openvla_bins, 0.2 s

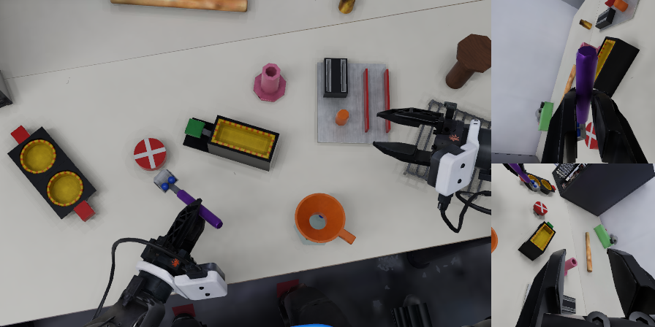R 173 -41 774, -93 -20 30, 2 -86 -50, 33. L -67 65 846, 45 -80 40, 32 56 77, 13. Camera 958, 0 -27 -96

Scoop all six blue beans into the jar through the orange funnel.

128 128 128 128 128 128 106 142 135 123 127 136 156 0
